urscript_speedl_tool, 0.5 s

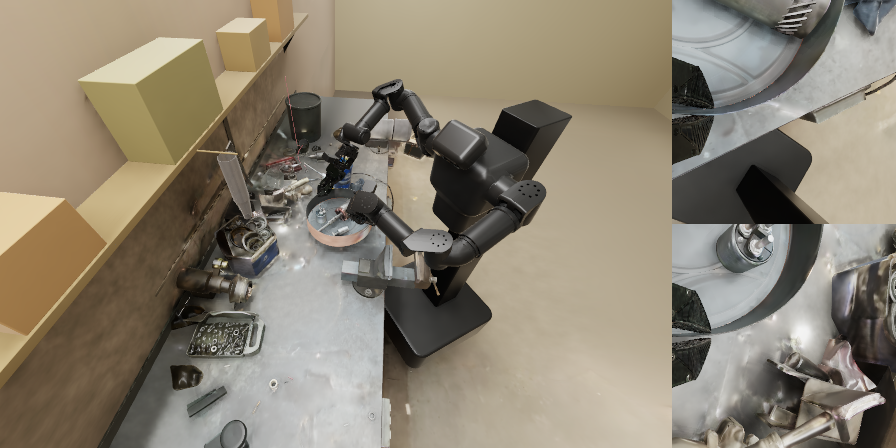R -79 941 1059, -56 76 -33, -56 -6 82, 6. L 156 943 871, 32 85 43, 87 -8 -49, 5. Camera 1060, 0 74 68, 100 0 0

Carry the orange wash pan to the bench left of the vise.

speedl(in_tool([0.159, -0.043, -0.097, 0.03, 0.02, -0.03]), a=5) # right
rq_move(255) # right
speedl(in_tool([0.043, 0.037, -0.176, 0.02, 0.00, -0.04]), a=5) # left
rq_move(255) # left
